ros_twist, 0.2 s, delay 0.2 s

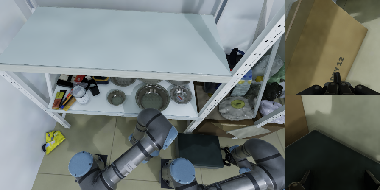R 218 -722 -365, 51 57 -65, -79 1 -62, 87. L 379 -165 -206, 81 -12 -57, -57 -36 -74, 1. Camera -88 -47 1029, 52 2 -85, 6 -100 2

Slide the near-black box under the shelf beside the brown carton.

right_twist: {linear: {x: -0.002, y: 0.061, z: 0.003}, angular: {x: 0.00, y: 0.05, z: 0.00}}
right_gripper: {position: 0.088}
left_twist: {linear: {x: -0.034, y: 0.023, z: 0.013}, angular: {x: -0.07, y: 0.19, z: 0.04}}
left_gripper: {position: 0.000}
